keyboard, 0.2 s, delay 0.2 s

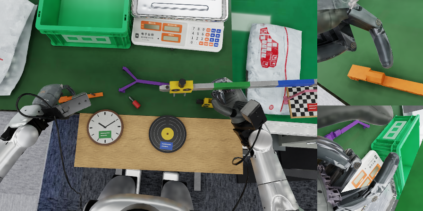R 148 657 174, -98 -18 2, 1 4 100, 33, tips 69 134 110, 68 147 132, 26 100 80, 22 99 84, 8 124 87. L -292 850 192, 32 94 6, 14 1 -99, 42, tips 43 -127 121, 24 -146 149, -11 -109 87, -17 -112 85, -26 -133 88. Camera 908, 0 98 20, 100 0 0

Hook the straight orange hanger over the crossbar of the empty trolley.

R> z5 L> a2 f2 w1 x1
